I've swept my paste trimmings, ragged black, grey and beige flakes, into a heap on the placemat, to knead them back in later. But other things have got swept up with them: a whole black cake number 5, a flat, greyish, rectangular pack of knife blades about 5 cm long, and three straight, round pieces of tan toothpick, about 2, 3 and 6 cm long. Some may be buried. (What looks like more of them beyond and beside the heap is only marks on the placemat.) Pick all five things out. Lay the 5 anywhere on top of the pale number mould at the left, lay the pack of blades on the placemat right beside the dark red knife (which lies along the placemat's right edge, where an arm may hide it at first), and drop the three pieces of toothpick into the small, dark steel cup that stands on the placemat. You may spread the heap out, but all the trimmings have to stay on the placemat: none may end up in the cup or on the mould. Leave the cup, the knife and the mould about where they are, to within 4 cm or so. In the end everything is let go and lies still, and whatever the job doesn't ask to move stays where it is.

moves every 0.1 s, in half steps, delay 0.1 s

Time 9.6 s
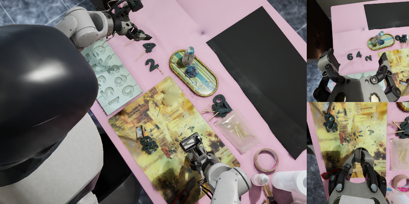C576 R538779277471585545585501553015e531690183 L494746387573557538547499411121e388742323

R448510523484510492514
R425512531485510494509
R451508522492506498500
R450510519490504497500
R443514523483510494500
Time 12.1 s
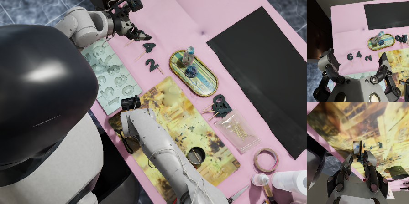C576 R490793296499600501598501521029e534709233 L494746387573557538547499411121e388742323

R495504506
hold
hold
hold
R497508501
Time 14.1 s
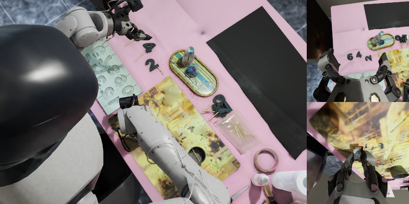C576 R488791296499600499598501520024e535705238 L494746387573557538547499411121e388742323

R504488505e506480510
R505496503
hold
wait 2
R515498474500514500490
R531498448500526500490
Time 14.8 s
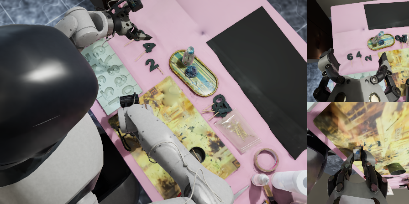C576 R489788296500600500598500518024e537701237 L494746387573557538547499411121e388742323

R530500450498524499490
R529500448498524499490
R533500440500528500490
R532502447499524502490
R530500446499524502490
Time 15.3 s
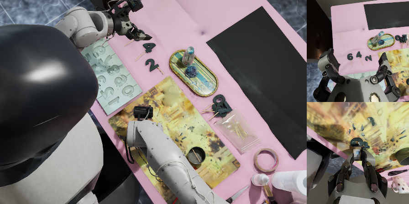C576 R497788284500600500600500496024e539700222 L494746387573557538547499411121e388742323

R533498440500530500490
R528500449500524500490
R531500448499524502490
R535498441500530500490
R531498448500526500490
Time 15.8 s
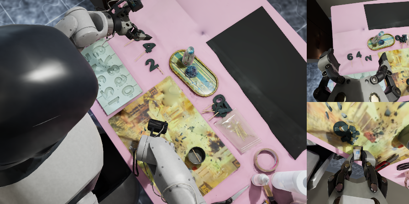C576 R504788271500600500597500474024e538697206 L494746387573557538547499411121e388742323

R529500448499524502490
R535498441500528500490
R529498448498524499490
R529500448498526499490
R536500442500530500490e462486429
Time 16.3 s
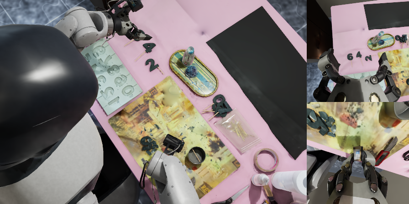C576 R512787258500600500589500454024e533693189 L494746387573557538547499411121e388742323

R532502447500524500490e466488440
R525516452499520502490
R524528454499520502490
R523546460500512500490
R513556471
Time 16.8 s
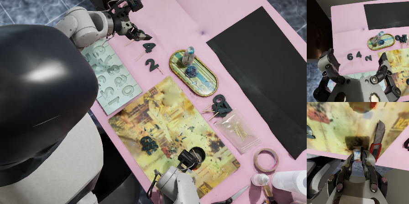C576 R519791247500600500578500437024e527690178 L494746387573557538547499411121e388742323

R501540480
R496522494
R496510503499500502514
R496504500499498502506
R496502498
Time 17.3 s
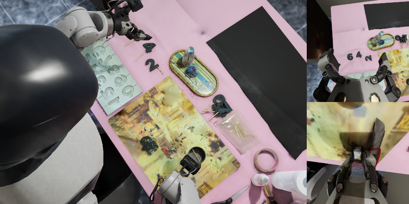C576 R521798244500600500577500436029e527692178 L494746387573557538547499411121e388742323

hold
hold
hold
hold
R498452499
R498404499
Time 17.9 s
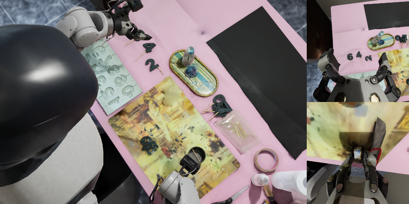C576 R520797243499600499577500437029e527691178 L494746387573557538547499411121e388742323

R510428507
R513476505503504495500
R506496501
R504498500
R504498500
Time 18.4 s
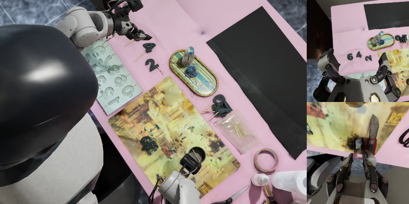C576 R520786244499600499578500437029e525687174 L494746387573557538547499411121e388742323

R504498500
hold
hold
hold
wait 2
R485502526500492500519
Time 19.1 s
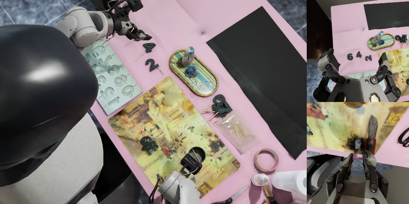C576 R520786243500600499577500436029e525688175 L494746387573557538547499411121e388742323

R471504552500482500519
R462504561501478503512
R462506561501480503500
R461506563500480500500
R462506561500480500500
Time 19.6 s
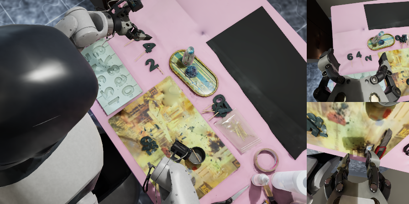C576 R514787255500600500585500447048e531693185 L494746387573557538547499411121e388742323

R460504560501478503500
R462506561499478502500e513542567
R463506560500480500500e509540565
R457508561501480503500
R461508559499480502500
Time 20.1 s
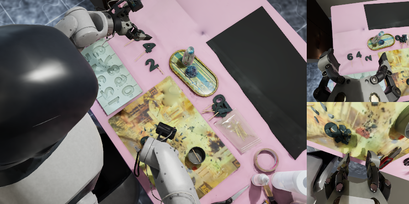C576 R505788270500600500593500462048e535702202 L494746387573557538547499411121e388742323

R465506556500482500500
R476504535500488500500
R480508526500488500500
R484514523500488500500
R483514525499488502500
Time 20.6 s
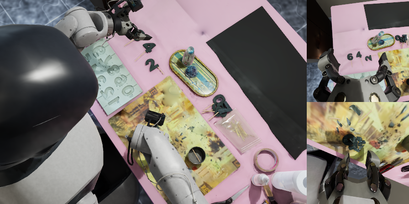C576 R499790281500600500596500473048e536706215 L494746387573557538547499411121e388742323

R485514520499490502500
R484512514499492502500
R486510511500492500500
R487508512500492500500
R488510510499492502500
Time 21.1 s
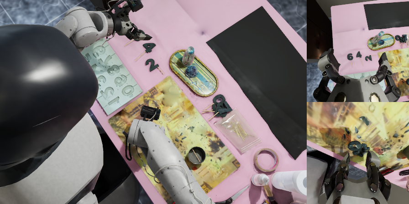C576 R497792286500600500598500478048e536708221 L494746387573557538547499411121e388742323

R488510510499492502500
R487508507497494501500e501498521
R489504503e501496516
hold
hold
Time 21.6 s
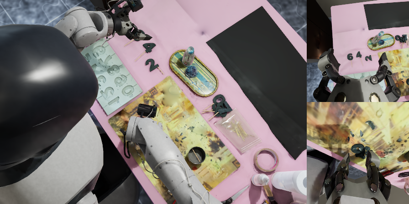C576 R495793287500600499598500482048e536708224 L494746387573557538547499411121e388742323

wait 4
R500508500500500496500
R500516500499500493500
R500520500499500493500
R498520499499500493500
R496516498
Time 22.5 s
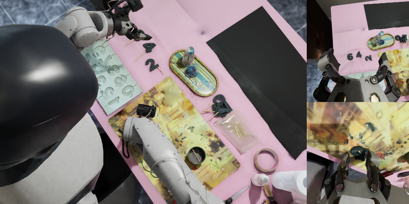C576 R496796288505600499598495482048e535709226 L494746387573557538547499411121e388742323

R496512500
R498506499500500500482
R498502499500500500482
R498502499500500500489
R498502499500500500489
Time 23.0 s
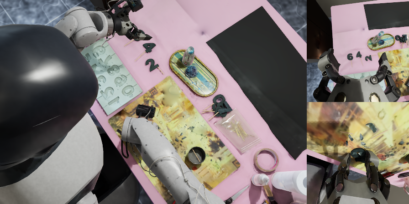C576 R495798288506600499598494482043e534710227 L494746387573557538547499411121e388742323

R498502499500500500489
R495480504512496499490
R493458510522492500490
R482464527524494501490
R475480548524496501490
R465490554522494500490
R466492545518494500490e478536507
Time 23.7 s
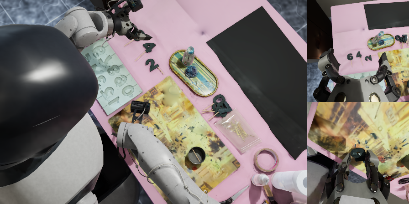C576 R491792295506598518599497487043e535710224 L494746387573557538547499411121e388742323

R471494535513496502490e478536500
R471498526510498503490
R479496523509496500490
R485496521509498500490
R489496517508498502490e485522490
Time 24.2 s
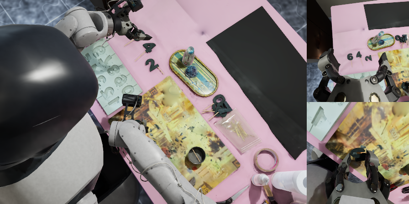C576 R485790303505596529599498490043e531716225 L494746387573557538547499411121e388742323

R491498513506498501490e482526486
R488500510
R493500505502500501490
R495494504518494500490
R498492504531490500490e486516423
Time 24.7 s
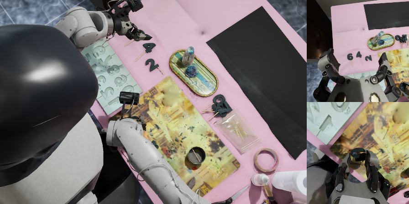C576 R483789307505593536600498491043e528719223 L494746387573557538547499411121e388742323

R498496490530490502490e480514407
R498498490532492503490
R501500489517496502490
R503506486
hold
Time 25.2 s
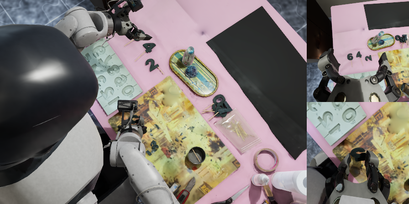C576 R483788307501582557600500498043e526721207 L494746387573557538547499411121e388742323

hold
hold
hold
R490498520488490496490 L488500514
R480496539476480494490 L477500531
R477484562477476493490 L469502543
